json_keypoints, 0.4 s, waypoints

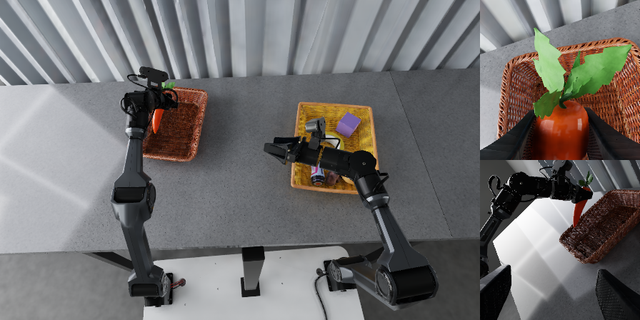R 296 -89 295, 47 86 -18, 60 -47 -64, 69. L 588 252 182, 70 -4 -71, -26 -94 -21, 37. Camera -103 17 955, 48 -2 -88, -8 -100 -2
{"right": {"points": [239.0, -192.6, 317.3, 268.7, -68.2, 324.3, 322.8, -110.0, 266.6]}, "left": {"points": [503.9, 256.5, 267.4, 580.6, 225.2, 176.0, 595.7, 279.0, 188.1]}}

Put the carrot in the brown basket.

{"right": {"points": [243.7, -194.8, 311.0, 275.6, -70.9, 316.5, 327.9, -114.1, 258.1]}, "left": {"points": [525.4, 284.0, 198.7, 591.3, 297.5, 98.9, 595.1, 315.9, 105.9]}}
